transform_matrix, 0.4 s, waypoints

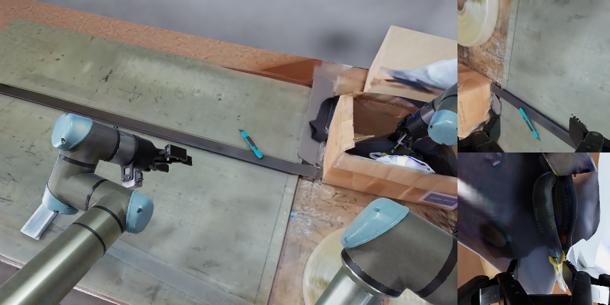R 805 -360 151, 2 25 -97, -100 6 0, 58. L 468 233 274, 38 -49 -78, -17 80 -58, 81. Camera 91 -27 1024, 51 16 -84, 30 -95 0
right matrix: -0.062 -0.998 0.018 0.805 -0.966 0.064 0.251 -0.360 -0.252 -0.001 -0.968 0.151; gripper: 0.058
left matrix: -0.910 -0.170 0.377 0.468 -0.353 0.795 -0.493 0.233 -0.216 -0.582 -0.784 0.274; gripper: 0.081

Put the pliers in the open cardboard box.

right matrix: -0.063 -0.998 0.019 0.800 -0.966 0.066 0.250 -0.360 -0.251 -0.002 -0.968 0.209; gripper: 0.057
left matrix: -0.910 -0.172 0.377 0.467 -0.354 0.795 -0.493 0.232 -0.215 -0.582 -0.785 0.274
